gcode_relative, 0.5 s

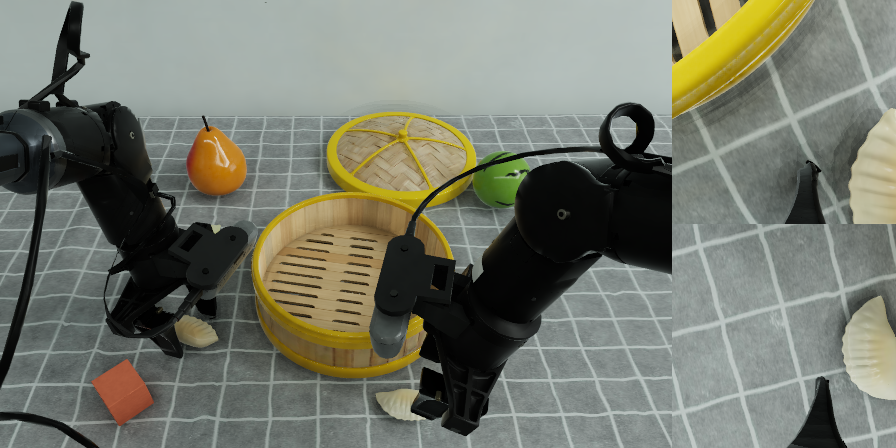R 284 -43 71, 9 30 -95, 97 -25 2, 50. L 381 192 22, -10 -17 -98, -92 39 2, 56. Camera 16 41 503, 73 -1 -68, 0 -100 0

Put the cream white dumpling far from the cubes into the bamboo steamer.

T1 G91 G1 X-0.1 Y0.3 Z-0.5 A0.0 B0.0 C0.0 S49.8
T2 G91 G1 X-0.3 Y-0.4 Z0.3 A0.0 B0.0 C0.0 S55.9
